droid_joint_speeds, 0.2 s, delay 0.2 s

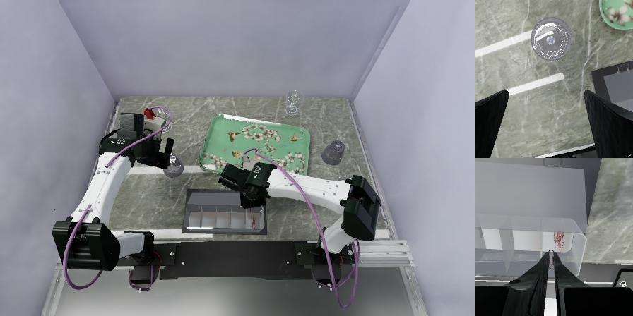R joints 64 90 71 -61 18 60, 146 -52 106, 33 0 -94, 6 -100 2, 5. L joints -4 71 63 -48 8 12, 290 276 168, 54 -16 -83, -29 -96 -1, 86. Camera -178 6 948, 52 -1 -86, -1 -100 1

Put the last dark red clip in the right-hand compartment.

[0.02, 0.08, -0.44, 0.48, 0.01, 0.04, 0.99, 0.00, 0.00, 0.00, 0.00, 0.00, 0.00, 0.00]
